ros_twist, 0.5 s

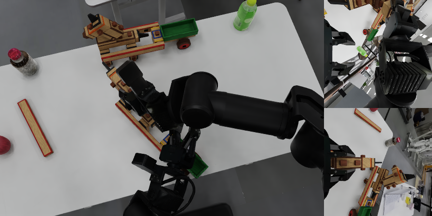R 555 68 201, 62 35 -71, 49 -87 0, 31. L 410 -69 220, 85 -52 -2, -36 -62 69, 49. Camera 239 46 1045, 27 -7 -96, -25 -97 0

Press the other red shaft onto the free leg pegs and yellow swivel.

right_twist: {linear: {x: -0.012, y: -0.007, z: 0.000}, angular: {x: 0.00, y: 0.02, z: 0.03}}
right_gripper: {position: 0.000}
left_twist: {linear: {x: 0.000, y: 0.000, z: 0.000}, angular: {x: 0.00, y: 0.00, z: 0.00}}
left_gripper: {position: 0.049}
